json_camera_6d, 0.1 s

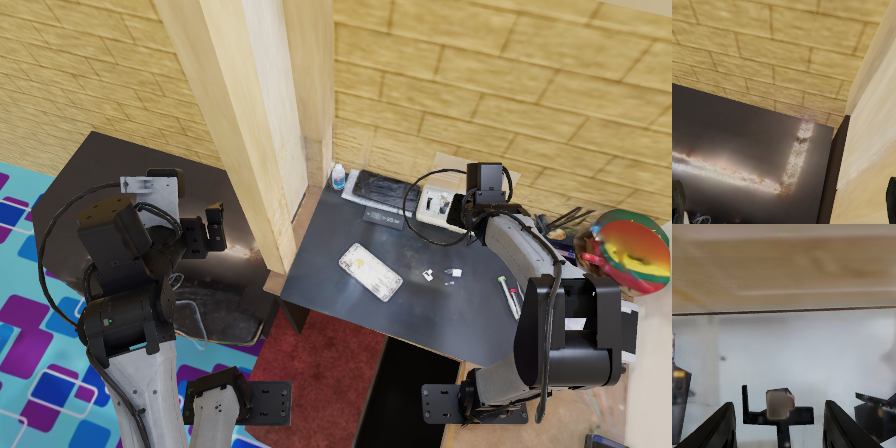R 298 -24 903, 19 -8 98, 94 28 -16, 43. L -234 -23 637, 1 -53 85, 100 0 -2, 98. Camera 868, -1 -42 -91
{"right": {"position": [0.298, -0.024, 0.903], "rotation": [0.266, -0.955, -0.128, 0.945, 0.285, -0.161], "gripper": 0.043}, "left": {"position": [-0.234, -0.023, 0.637], "rotation": [-0.014, -0.850, -0.527, 1.000, -0.004, -0.020], "gripper": 0.098}}

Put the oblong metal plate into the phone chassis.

{"right": {"position": [0.293, -0.047, 0.865], "rotation": [0.264, -0.933, -0.246, 0.948, 0.298, -0.113], "gripper": 0.042}, "left": {"position": [-0.234, -0.023, 0.637], "rotation": [-0.014, -0.849, -0.528, 1.000, -0.004, -0.019], "gripper": 0.098}}
